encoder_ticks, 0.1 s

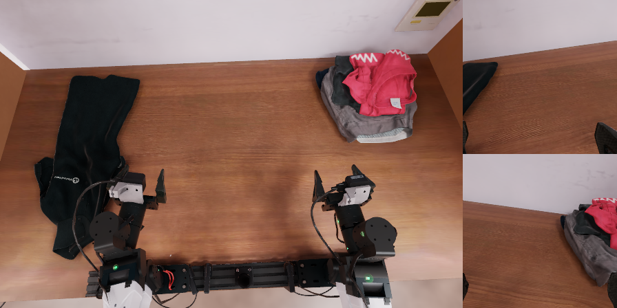R joints -4 2 1 -6 -7 -8, 243 -244 180, 99 6 -13, 8 -99 11, 91. L joints 10 30 1 17 18 10, 269 250 169, 98 -12 -18, -14 -99 -10, 87. Camera 71 28 797, 35 -1 -94, -4 -100 0
2006,2066,2055,1982,1964,1961,91,2161,2385,2064,2242,2249,2157,87

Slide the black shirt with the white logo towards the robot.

2006,2066,2055,1982,1964,1961,91,2175,2576,2120,2344,2262,2190,82
